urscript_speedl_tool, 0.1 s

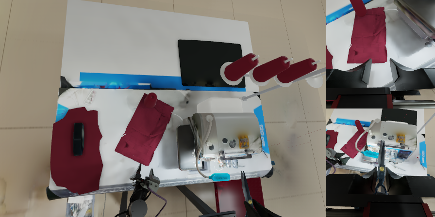R 406 504 -213, -15 46 87, 98 0 18, 25. L 74 774 -132, 34 39 85, 90 11 -41, 56. Camera 852, 20 96 20, 98 -20 0

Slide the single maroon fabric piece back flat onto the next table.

speedl(in_tool([0.009, 0.004, -0.007, 0.00, 0.06, -0.02]), a=5) # right
rq_move(255) # right
speedl(in_tool([0.000, 0.000, 0.000, 0.00, 0.00, 0.00]), a=5) # left
rq_move(92) # left
